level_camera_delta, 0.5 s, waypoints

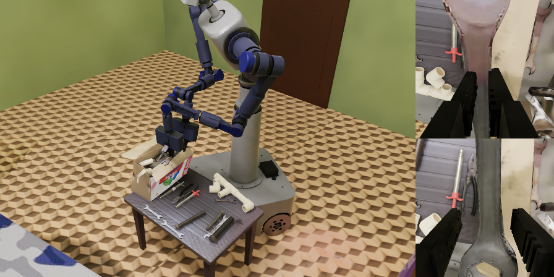R -139 1143 1580, -17 95 -26, -84 0 55, 35. L -185 1142 1517, 3 100 4, -83 0 56, 8. Base. Head 0 75. Camera 1408, 0 56 83, 100 0 0

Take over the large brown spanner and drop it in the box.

R498502498500500500465 L500500500500500500492 B500500500 E500499
